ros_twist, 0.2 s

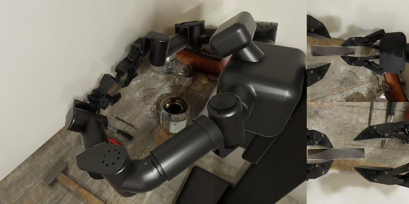R 546 40 138, 41 15 -90, 90 10 42, 27. L 534 118 147, 31 -81 -49, -91 -9 -41, 54. Camera -19 613 816, 38 -58 -72, -85 -53 -1

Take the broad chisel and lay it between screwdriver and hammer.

right_twist: {linear: {x: 0.000, y: 0.000, z: 0.000}, angular: {x: 0.00, y: 0.00, z: 0.00}}
right_gripper: {position: 0.000}
left_twist: {linear: {x: 0.007, y: -0.018, z: -0.012}, angular: {x: 0.00, y: 0.00, z: 0.00}}
left_gripper: {position: 0.053}
